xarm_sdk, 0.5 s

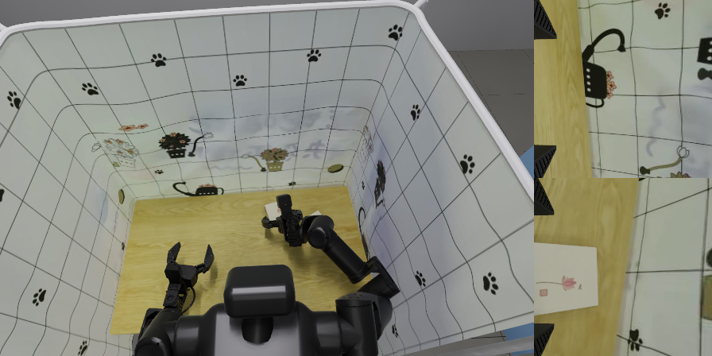R 508 -89 61, 63 21 -75, 26 -96 -5, 108. L 376 236 126, 96 -13 -25, -14 -99 0, 108. Camera -106 -13 1285, 55 -3 -84, -4 -100 0
right.set_servo_cartesian([507.6, -88.7, 61.4, -176.5, -41.2, 12.8])
right.set_gripper_position(850)
left.set_servo_cartesian([375.5, 235.9, 125.9, 179.0, -75.5, -6.8])
left.set_gripper_position(850)

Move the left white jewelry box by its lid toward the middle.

right.set_servo_cartesian([513.4, -97.7, 66.0, -179.8, -39.9, 15.0])
